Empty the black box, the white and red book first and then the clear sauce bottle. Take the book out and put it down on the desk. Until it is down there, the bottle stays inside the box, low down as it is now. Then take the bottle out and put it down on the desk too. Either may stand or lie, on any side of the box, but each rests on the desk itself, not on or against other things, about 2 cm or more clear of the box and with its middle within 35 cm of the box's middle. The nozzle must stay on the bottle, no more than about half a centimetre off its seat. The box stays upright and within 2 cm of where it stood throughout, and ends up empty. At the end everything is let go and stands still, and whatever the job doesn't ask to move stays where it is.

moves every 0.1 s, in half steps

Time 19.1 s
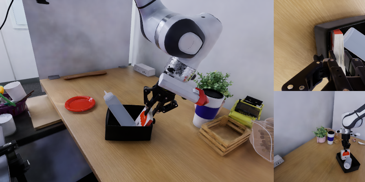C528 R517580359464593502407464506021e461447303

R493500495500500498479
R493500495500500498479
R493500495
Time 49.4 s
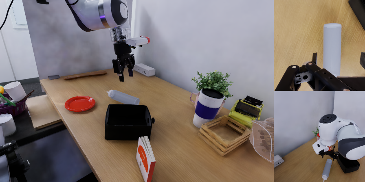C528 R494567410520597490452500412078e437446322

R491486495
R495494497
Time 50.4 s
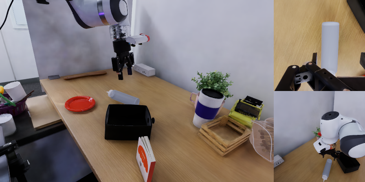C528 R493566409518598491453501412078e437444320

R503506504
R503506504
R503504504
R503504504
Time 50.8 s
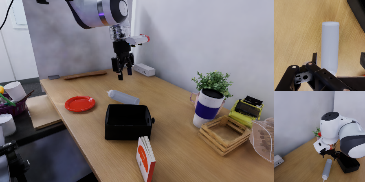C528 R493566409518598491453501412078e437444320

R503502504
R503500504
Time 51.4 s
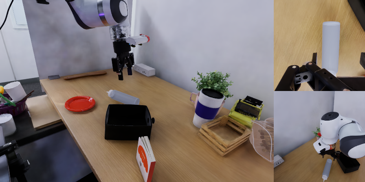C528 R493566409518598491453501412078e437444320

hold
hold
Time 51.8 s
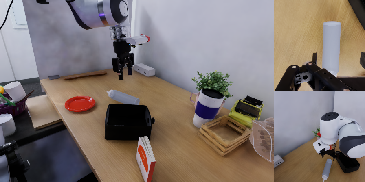C528 R493566410518598491453501412078e437445321

hold
hold
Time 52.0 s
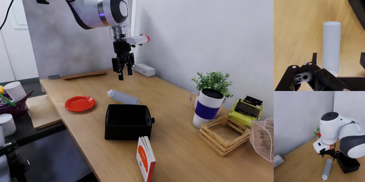C528 R493566410518598491453501412078e437445321

hold
hold
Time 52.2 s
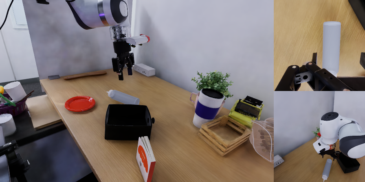C528 R493566410518598491453501412078e437445321

done
